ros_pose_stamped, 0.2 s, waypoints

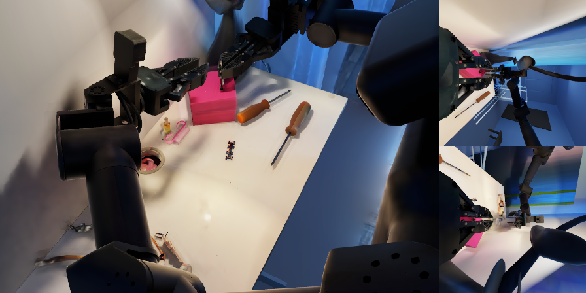R 456 -265 131, 24 96 -10, 97 -24 0, 6. L 474 -190 187, -23 -95 -22, -97 24 -1, 21. Camera 83 448 818, 31 -57 -76, -88 -47 -1
right_pose: {position: {x: 0.4557, y: -0.2655, z: 0.1313}, orientation: {x: -0.585, y: -0.458, z: -0.528, w: 0.411}}
right_gripper: {position: 0.0060}
left_pose: {position: {x: 0.4742, y: -0.1901, z: 0.1874}, orientation: {x: 0.481, y: -0.616, z: 0.387, w: 0.488}}
left_gripper: {position: 0.0205}

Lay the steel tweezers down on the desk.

right_pose: {position: {x: 0.4547, y: -0.2648, z: 0.1295}, orientation: {x: -0.585, y: -0.459, z: -0.527, w: 0.412}}
right_gripper: {position: 0.0040}
left_pose: {position: {x: 0.4708, y: -0.2040, z: 0.1806}, orientation: {x: 0.470, y: -0.599, z: 0.400, w: 0.510}}
left_gripper: {position: 0.0209}
